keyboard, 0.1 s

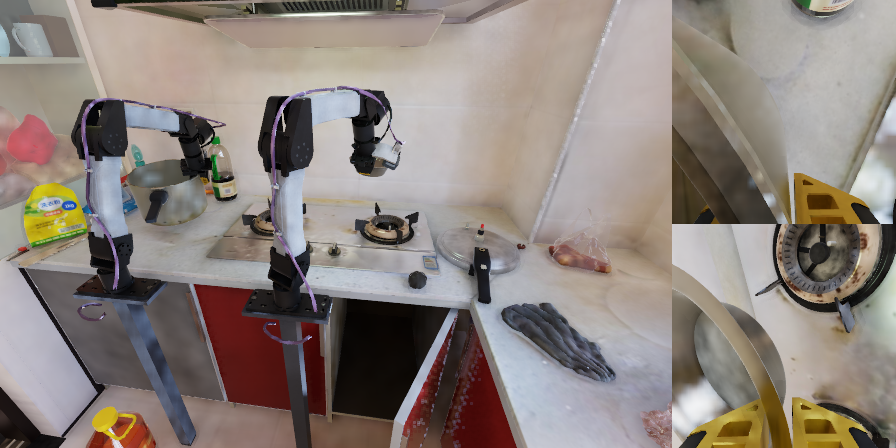R 95 291 885, 15 86 49, -29 51 -81, 8. L -492 385 1035, -11 92 39, 96 1 27, 5. Camera 542, 0 48 88, 100 0 0

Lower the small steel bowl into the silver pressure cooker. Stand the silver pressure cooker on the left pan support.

R> x8 L> x5
